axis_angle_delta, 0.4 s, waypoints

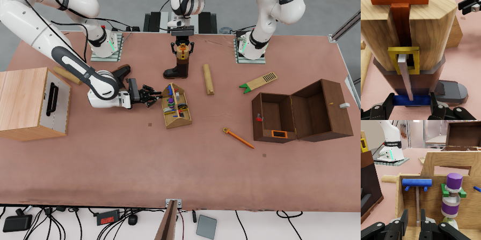R 408 -94 123, -28 90 -34, 96 29 -3, 24. L 149 35 118, 65 3 -76, 5 -100 0, 58. Camera 836 32 936, -32 -1 -95, -2 100 0

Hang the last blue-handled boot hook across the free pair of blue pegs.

right position: 0.0 0.0 0.0; rotation: -0.57 -0.47 -0.68 0.1; gripper: 2.4
left position: -1.2 -0.3 -0.2; rotation: -0.55 0.82 0.19 0.2; gripper: 1.7
